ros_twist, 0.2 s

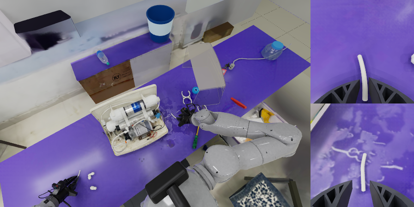R 315 -324 63, 57 13 -81, 23 -97 0, 21. L 359 412 13, 44 -54 -72, -77 -63 1, 20. Camera 82 29 1018, 39 -25 -89, -55 -84 0

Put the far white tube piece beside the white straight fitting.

right_twist: {linear: {x: 0.037, y: 0.006, z: -0.059}, angular: {x: 0.00, y: 0.00, z: 0.00}}
right_gripper: {position: 0.020}
left_twist: {linear: {x: -0.018, y: 0.021, z: 0.059}, angular: {x: 0.00, y: 0.00, z: 0.00}}
left_gripper: {position: 0.021}
